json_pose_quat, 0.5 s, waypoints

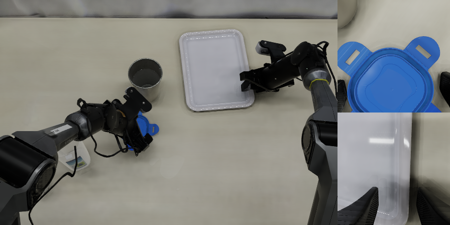R 489 -236 26, 8 42 -90, 10 -90 -41, 40. L 361 84 15, 23 -25 -94, -73 -68 0, 99. Camera 16 -19 994, 37 1 -93, 3 -100 0
{"right": {"position": [0.489, -0.236, 0.026], "rotation": [0.214, -0.975, -0.043, -0.049], "gripper": 0.040}, "left": {"position": [0.361, 0.084, 0.015], "rotation": [0.072, 0.903, -0.393, 0.159], "gripper": 0.099}}

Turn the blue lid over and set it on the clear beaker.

{"right": {"position": [0.488, -0.234, 0.023], "rotation": [0.209, -0.976, -0.044, -0.051]}, "left": {"position": [0.362, 0.087, 0.013], "rotation": [0.069, 0.905, -0.388, 0.162]}}
